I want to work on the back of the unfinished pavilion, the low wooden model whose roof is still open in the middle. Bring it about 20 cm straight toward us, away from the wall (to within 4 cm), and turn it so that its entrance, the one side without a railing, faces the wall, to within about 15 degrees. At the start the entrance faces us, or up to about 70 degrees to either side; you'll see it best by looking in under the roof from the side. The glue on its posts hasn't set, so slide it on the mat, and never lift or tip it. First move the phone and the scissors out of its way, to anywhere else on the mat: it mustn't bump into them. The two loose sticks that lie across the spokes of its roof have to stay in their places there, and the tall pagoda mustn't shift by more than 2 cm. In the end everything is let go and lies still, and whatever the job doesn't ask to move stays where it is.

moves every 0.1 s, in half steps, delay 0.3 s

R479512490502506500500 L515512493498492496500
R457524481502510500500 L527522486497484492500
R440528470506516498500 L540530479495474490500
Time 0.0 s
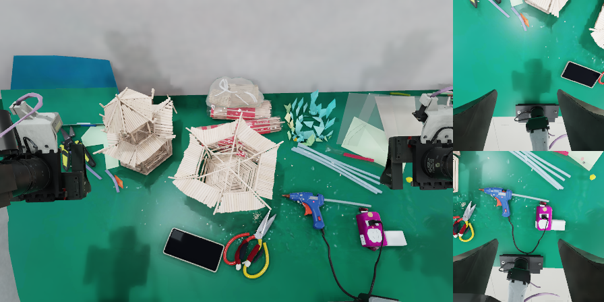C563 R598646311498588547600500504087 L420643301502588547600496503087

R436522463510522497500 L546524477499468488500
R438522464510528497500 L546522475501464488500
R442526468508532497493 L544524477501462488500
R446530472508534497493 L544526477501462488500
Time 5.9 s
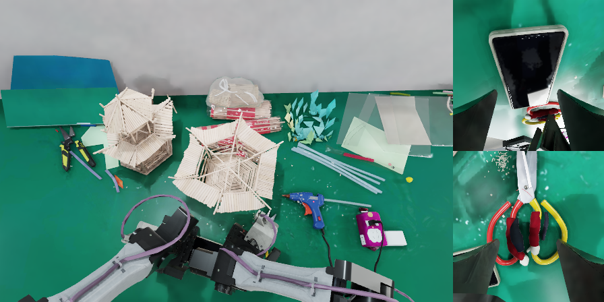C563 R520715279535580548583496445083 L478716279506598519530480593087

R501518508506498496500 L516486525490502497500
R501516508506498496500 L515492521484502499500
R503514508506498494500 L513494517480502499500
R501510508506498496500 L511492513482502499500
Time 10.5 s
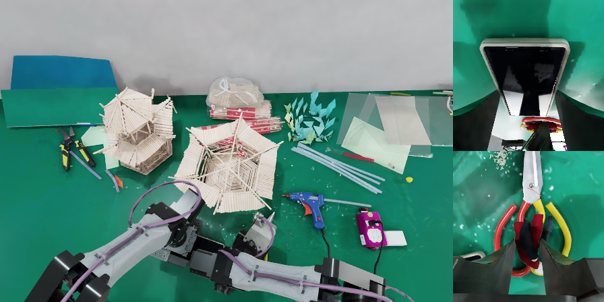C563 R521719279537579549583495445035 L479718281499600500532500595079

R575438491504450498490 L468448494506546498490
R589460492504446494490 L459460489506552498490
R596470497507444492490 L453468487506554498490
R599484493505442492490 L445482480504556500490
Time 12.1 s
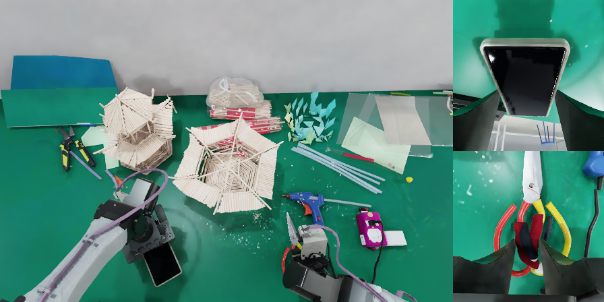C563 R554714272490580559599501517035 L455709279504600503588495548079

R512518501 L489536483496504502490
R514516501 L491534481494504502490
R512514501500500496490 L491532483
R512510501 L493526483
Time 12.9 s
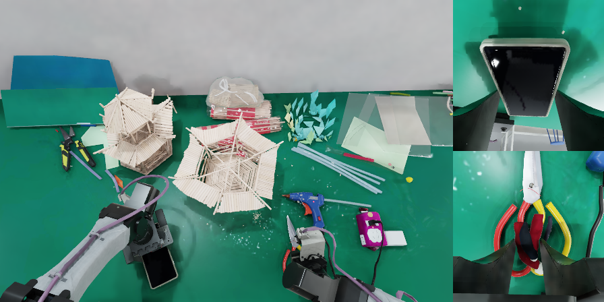C563 R556719272492581557598498518035 L453716278503600502590496542079

R510498507504504500490 L497512482
R510500505504504500490 L499510484
R510500505 L499510484
R510500505 L497510484
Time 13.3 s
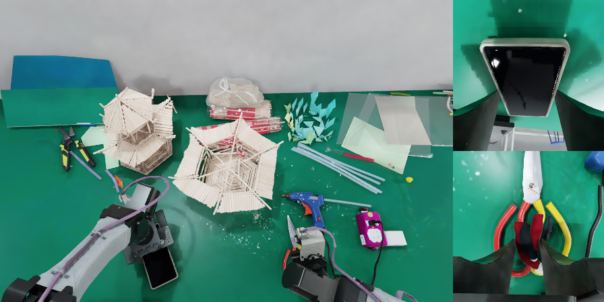C563 R556719272492581558598497517035 L453717278503600501591496542079

R510500505 L497510484
R510500505 L497510484
R510500505 L497510484
R510500505 L499510484
R508500503 L499508488
R508500503 L500506494
R508500503 L500504496
R510500505 L500504494
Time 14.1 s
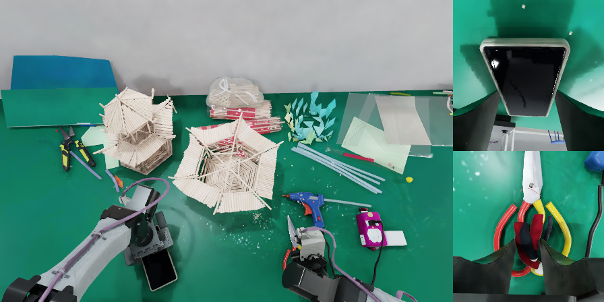C563 R556719272492581558598497517035 L452718277503600500591497542079

R510500505 L500504496
R508500503 L500504496
R506500502 L500504496
R506500502 L500504496
R506500500 L500504496
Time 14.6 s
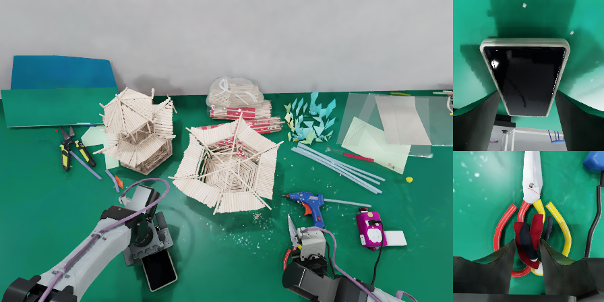C563 R556719272492581558599497517035 L452718276503600500591497542079

R506500500 L500504496
R506500502
R508500503
R508500503
R506500500
R506502500502502500516 L500500500500498502514
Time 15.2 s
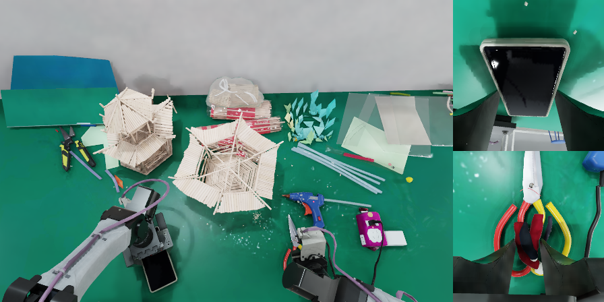C563 R556719272492581559599497517035 L452719276503600500591498542079

R506502500502502500516 L500500500500498502509
R508502503502502500514 L500500500500498500508
R508502501
R506502498
R506504498
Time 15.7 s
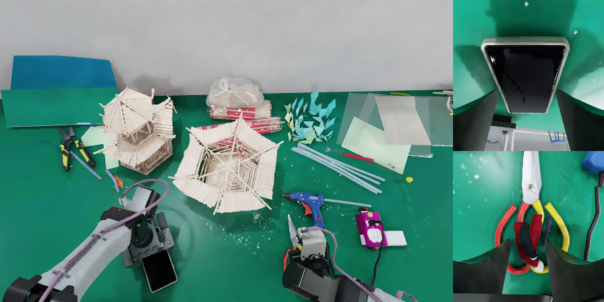C563 R556718273493580559599497516050 L452719276503600500590498543085

R506504498
R502482502502502504500 L503478508504498500500
R498460506505502508500 L505458514508498499500
R494438506505502510500 L505436518510498499500
R487422509505502510500 L506420524512500499500
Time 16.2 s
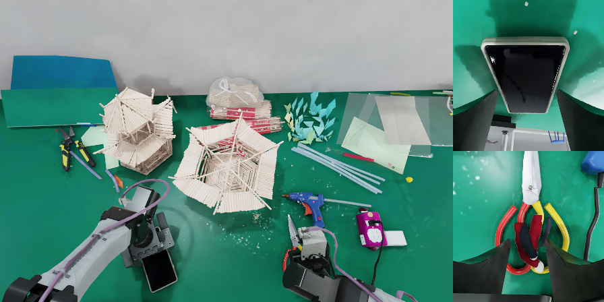C563 R557718273493580559599497516050 L452719276503600500590498543086

R497408514503500508500 L506420523514514499500
R509400519501498508500 L507422521518528499500
R535398541504496506500 L507416519520540499500
R556402556504492504500 L505410518522550500500
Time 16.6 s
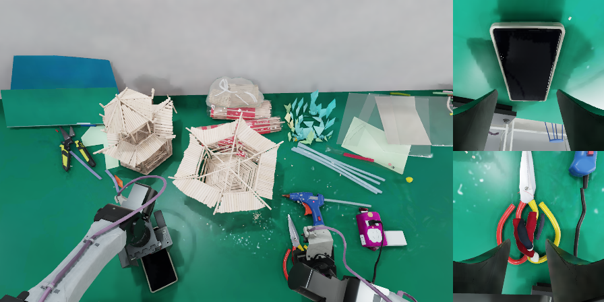C563 R558710273493580560599498515050 L452711276503600500590497543086

R562428558500486498500 L504418522520548501500
R553450552498478496500 L504428522518544501500
R543468545494472494500 L505436520514540501500
R522474534496470498500 L503450516512532501500
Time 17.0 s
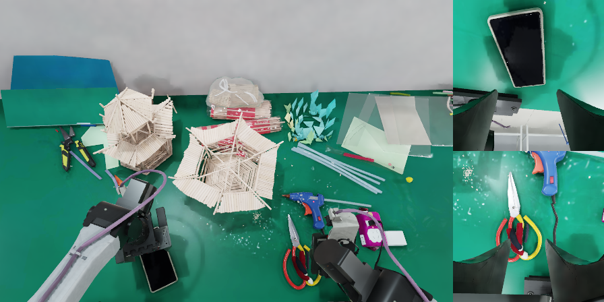C563 R566694281495577564600502506050 L453699277505600506596493527086

R521476538498472500500 L507452521512530501493
R529474544500476502500 L511454521510532501493
R540470555504478502500 L514450525510534501495
R525472544504478502500 L513460521506530500500
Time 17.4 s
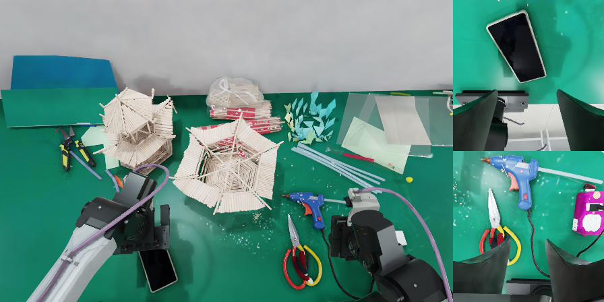C563 R577690289497579562600498507050 L454691279507599510599492510085

R525474544504476502500 L516460525506532500493
R532472552506480504500 L524454530508536499493
R536472555508482505500 L526452534510536499500
R531474550508482505500 L533454542512542499492
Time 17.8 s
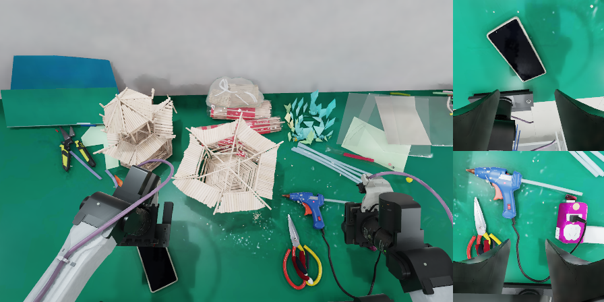C563 R585688296498580560600496508050 L456686281508599512600492496078

R525474546508482505500 L539458551514548499492
R510484531506484504500 L546466561514554499489
R495492516502486506500 L547472567516556499493
R487494507502488506500 L551482572516556499489
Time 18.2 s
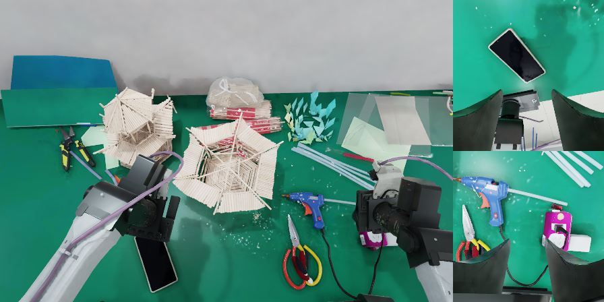C563 R594688303497581558599497510050 L460680287511598515597493479068

R489490507504492506500 L553488574518558499492
R489486507506494506500 L555490574518558499489
R489486507506494506500 L555492574518558499493
R489486507506494506500 L557494574518558497489
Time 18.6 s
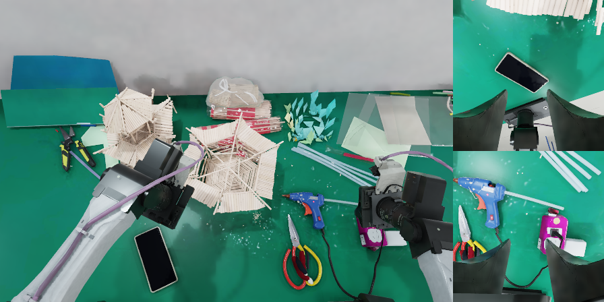C563 R595688304495582557599497513050 L467677297515597518589495454055

R489486507506494506500 L557496574518560497492
R489486507506494506500 L559498572518560497490
R489486507506494506500 L561500572518562497494
R491486507506494504500 L561504570516560497500
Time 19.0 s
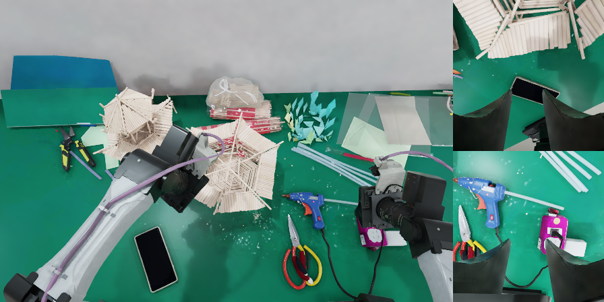C563 R595688304495582557599497513050 L474678309521596520574498433042

R496488506504496502500 L558506564516556497500
R498492502 L547502549514546497500
R500496502 L541500541510534497500
L539498539508524495500
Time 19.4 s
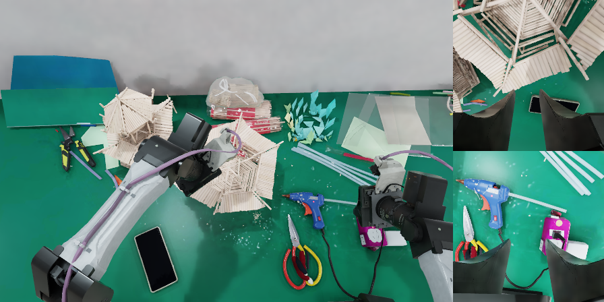C563 R594687305492581558599499515050 L482681320527594520553503415035

L538500537508518495500
L532500530506514496500
L530498526504512496500
L525494522504510496500
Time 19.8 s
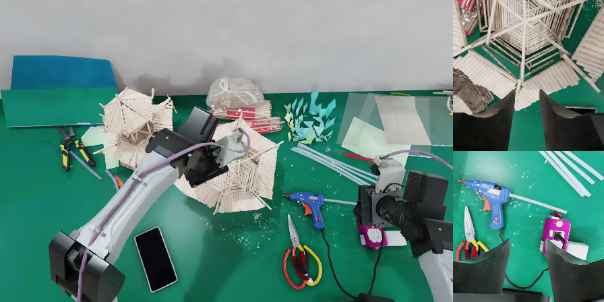C563 R593687305491581558599500515050 L486683326530593519540506409035

L523496518504508496500
L523498518504506496500
L525498520502506496500
L527500522502506496500
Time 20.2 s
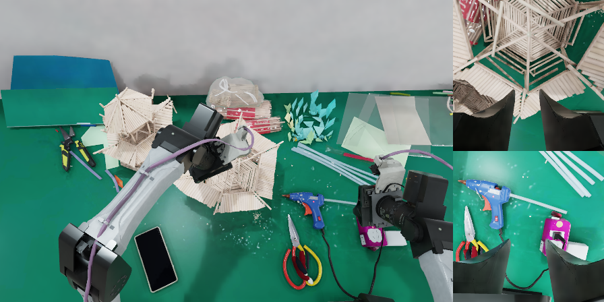C563 R593687305491581558599500516050 L489684329531593520537507407035

L523498518502506496500
L519496511502506496500
L518492507502506496500
L516490507502506496500
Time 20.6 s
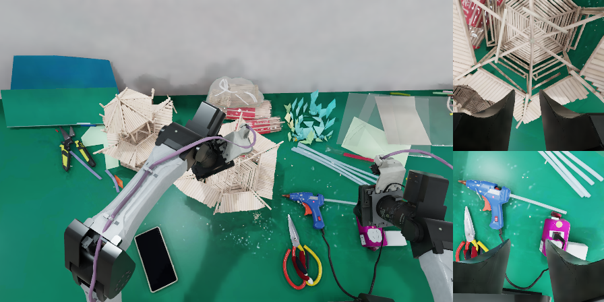C563 R594687305491581558599499516050 L490685331531593520537507407035

L516492507502506498500
L516492507502506498500
L514494507502504498500
L514496505
L512496505
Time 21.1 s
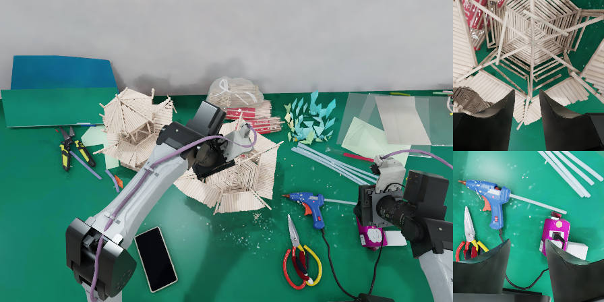C563 R594687305491581558599499516050 L491685331532593520537507407035

L512496505
L512496505
L512496505
L512496505
L510496505
L506498502
hold
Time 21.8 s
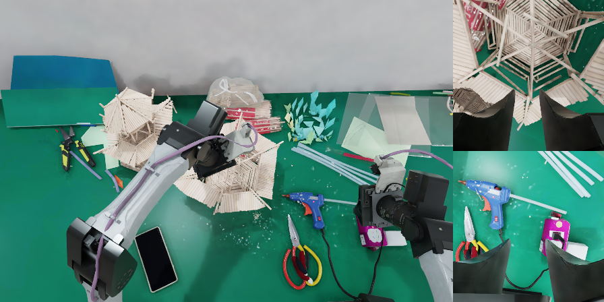C563 R594687305491581558599499516050 L491684331532593520536508407035

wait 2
L514508499496504502500
L524518500490504503500
L522534500486502505500
L512542501485500507500
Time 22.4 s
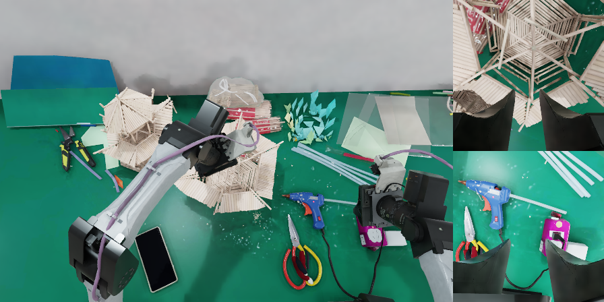C563 R594687305491581558599499516050 L492684332532592520535508407035

L502532500489500507500
L500524500492498505500
L500518500494498506500
L498518502494498506500
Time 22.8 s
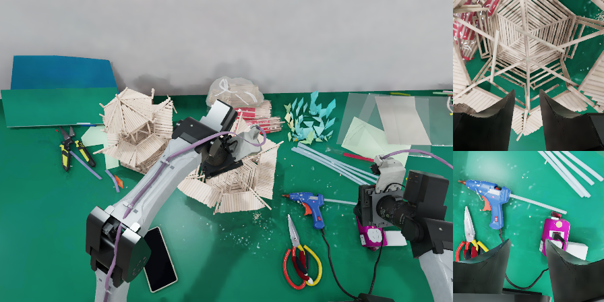C563 R594687305491581558599499516050 L495690332529595512533502406035

L498518500494498506500
L498518502494498504500
L496518502494498504500
L496516500496498504500
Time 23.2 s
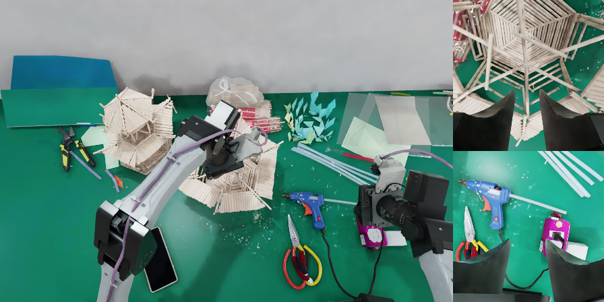C563 R594687305491581558599499516050 L495693332527596508533499406035

L496512500
L498508500496500502500
L498506500
L498506500
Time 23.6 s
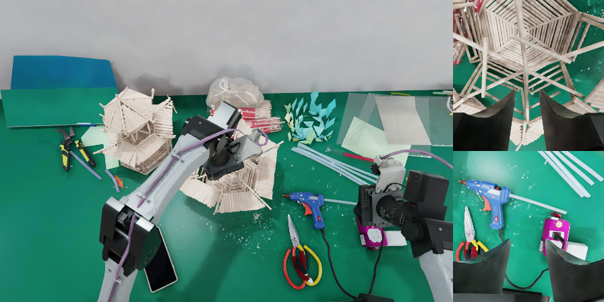C563 R594687305491581558599499516050 L495696332525597505533497406035

L498504500
hold
hold
L492482499506498500487
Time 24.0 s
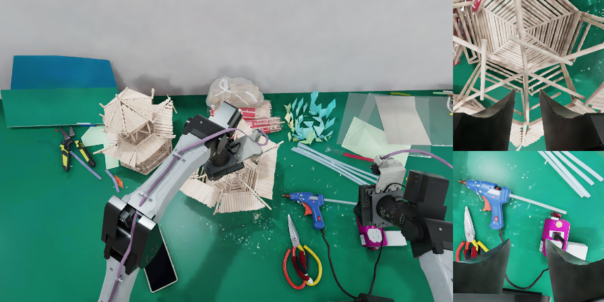C563 R594687305491581558599499516050 L495697332524597504533496406035

L484464501512496501487
L484466501512496501470
L486466499510496501477
L488470501510496501491
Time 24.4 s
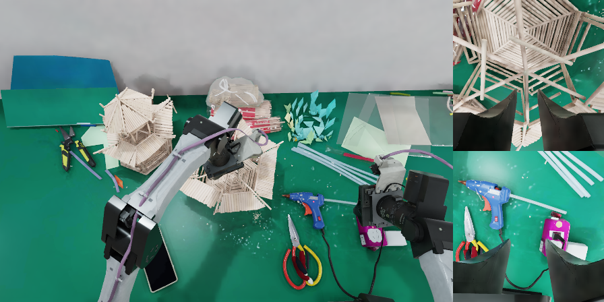C563 R594687305491581558599499516050 L495697332524597504533496406026

L490472501508496501500
L490472499508496501500
L490472501508496499500
L490472499508496499496
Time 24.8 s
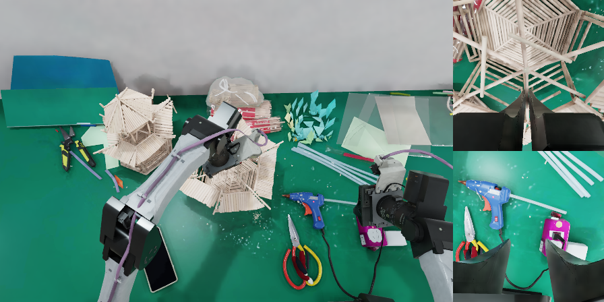C563 R594687305491581558599499516050 L495696332523597506533497406005

L490472497508496499496
L490472495508496499496
L490472493508496499496
L493472489508498501496
L493472487508498501496
L493472485508498501496
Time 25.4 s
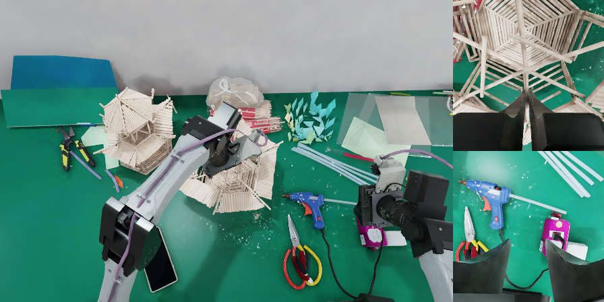C563 R594687305491581558599499516050 L495696332524597506534498406005

L493474481506498500496
L495474480506496498496
L498474478506494498496
L498474476506492498496
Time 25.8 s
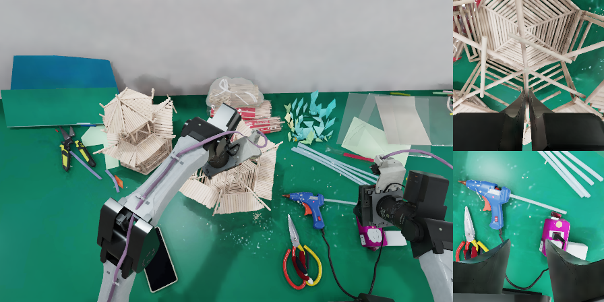C563 R594687305491581558599499516050 L494696331523597507534498406005

L500476474506492498496
L502476474506490496496
L504476472504488496496
L504478472504486496496
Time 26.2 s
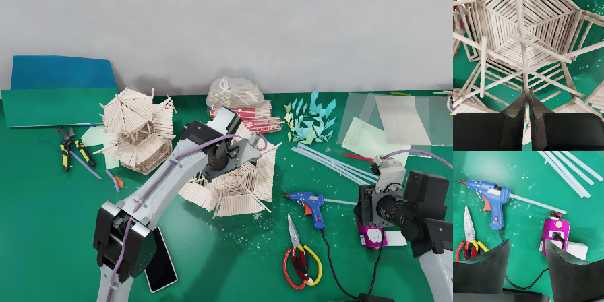C563 R594687305491581558599499516050 L494696329522597508536499407005

L506478472504486496496
L506478470504484494496
L508478470504484494496
L508480470504482494496
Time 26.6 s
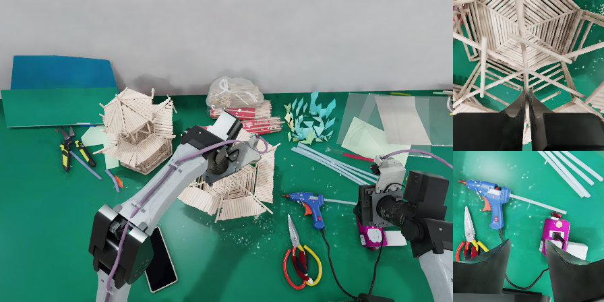C563 R594687306491581558599499516050 L494695326521597509541500409005

L508478472504482494496
L508478474504480494496
L506478476506480494496
L502476478506478494496
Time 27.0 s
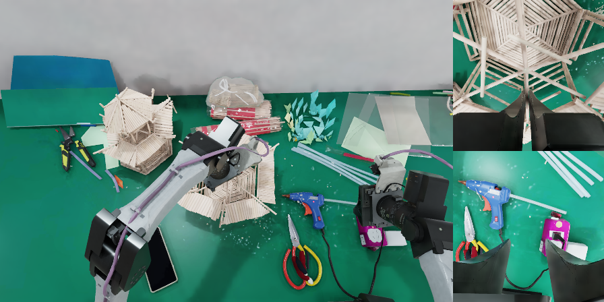C563 R594687306491581558599499516050 L495696323521597511547500412005

L502478476506478494496
L502478476506478496496
L502478476506478496496
L500478478506478496496
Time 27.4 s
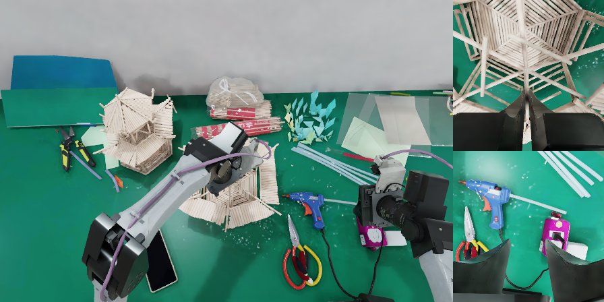C563 R594687306491581558599499516050 L496696320521597512553499415005

L499478480506478496496
L499478480506478496496
L499480480506478496496
L499480480506478496496
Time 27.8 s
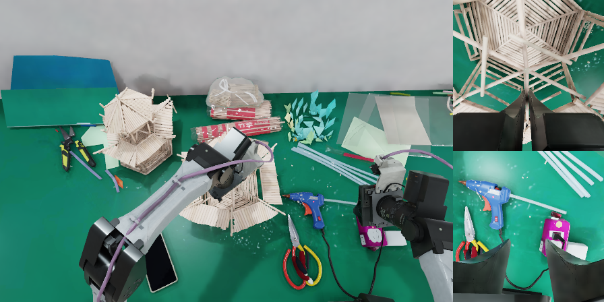C563 R594687306491581558599499516050 L498696317520597514560499420005

L499480480506478496496
L499480480506478496496
L499480480506478496496
L499480480508478495496
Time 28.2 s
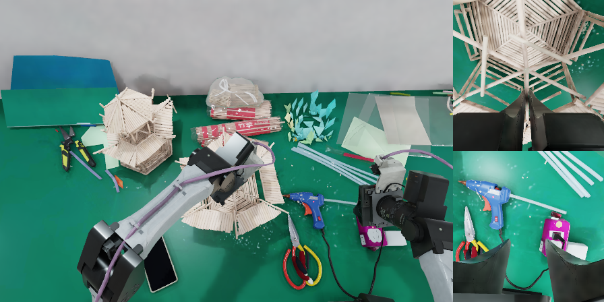C563 R594687306491581558599499516050 L498696314518597515566499425005

L499480480508478495496
L499482480506476496496
L499482480506476496496
L499482482506476496496
